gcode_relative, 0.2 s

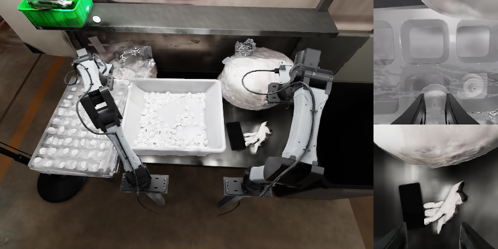R 275 -280 306, 44 0 -90, -1 -100 -1, 46. L 438 449 124, 30 -3 -95, -8 -100 1, 20. Camera -178 38 901, 48 1 -88, 4 -100 0

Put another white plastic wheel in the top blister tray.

T2 G91 G1 X1.4 Y1.4 Z-5.3 A0.0 B0.0 C0.0 S15.4
